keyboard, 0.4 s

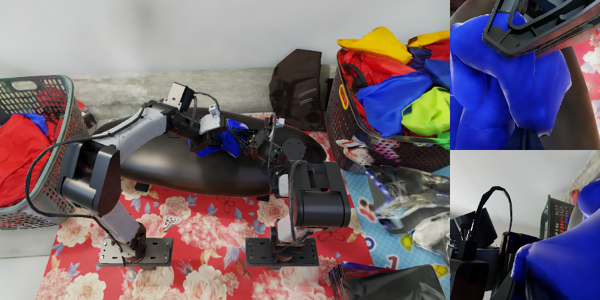R 31 655 482, -84 -9 54, -1 99 16, 9. L -14 700 476, 77 64 2, 4 -1 -100, 0. Camera 1046, 0 84 54, 100 0 0

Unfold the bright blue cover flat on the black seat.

R> d16 r6 s2 e2 x9 L> d1 s1
